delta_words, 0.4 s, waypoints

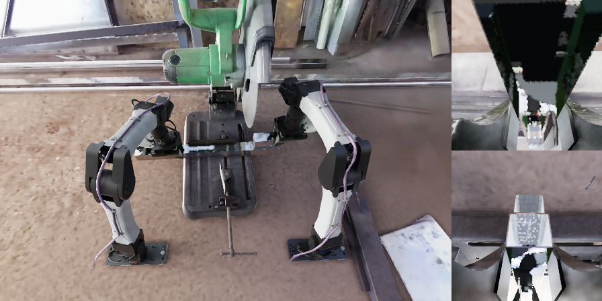R 201 761 493, 0 100 -1, 7 -1 -100, 39. L -167 823 469, 10 100 -3, -6 3 100, 39. Camera 910, 1 86 50, 100 -1 0

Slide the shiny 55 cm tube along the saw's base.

R right 0 tipaway 0 close 39 L right 6 up 1 away 8 tipaway 1 ccw 1 tipright 2 close 39
